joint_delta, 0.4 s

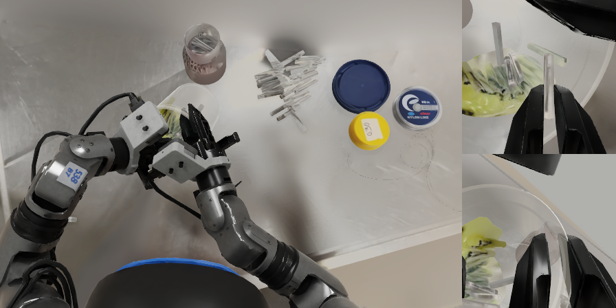R joints -28 -4 48 -18 -22 41 -18, 324 48 143, 93 36 -5, 32 -73 60, 10. L joints -37 48 -13 -22 -32 69 -40, 283 75 84, 29 -67 -68, -84 -52 15, 7. Camera 106 -21 700, 26 0 -96, 2 -100 0

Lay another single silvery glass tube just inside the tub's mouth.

R500500500500500500500490 L502500506501502490499493
